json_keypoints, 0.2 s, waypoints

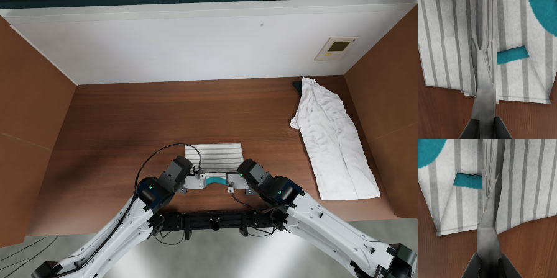R 170 -123 113, 39 14 -91, 92 2 40, 11. L 183 120 122, 39 -19 -90, -91 6 -41, 11. Camera 62 26 804, 37 -1 -93, -4 -100 -1
{"right": {"points": [122.7, -140.2, 222.3, 155.4, -123.7, 106.9, 184.1, -123.0, 119.4]}, "left": {"points": [136.3, 142.9, 230.0, 168.7, 120.9, 115.5, 197.4, 118.9, 128.3]}}

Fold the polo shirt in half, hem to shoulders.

{"right": {"points": [110.2, -140.2, 207.5, 152.0, -122.8, 95.9, 170.1, -123.2, 104.5]}, "left": {"points": [119.4, 146.1, 209.4, 159.7, 124.9, 97.9, 177.8, 124.5, 106.4]}}
